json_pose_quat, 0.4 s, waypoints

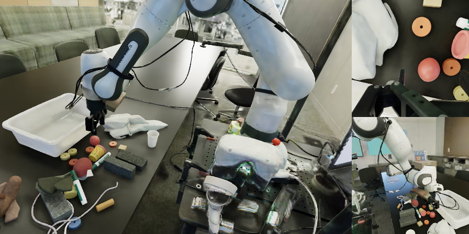R 633 57 91, 3 -2 -100, -16 99 -2, 74. Camera 181 675 644, 16 -84 -52, -95 -28 16
{"arm": {"position": [0.633, 0.057, 0.091], "rotation": [0.012, -0.081, 0.997, -0.011], "gripper": 0.074}}

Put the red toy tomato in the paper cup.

{"arm": {"position": [0.647, 0.065, 0.076], "rotation": [0.067, -0.053, 0.996, 0.005]}}
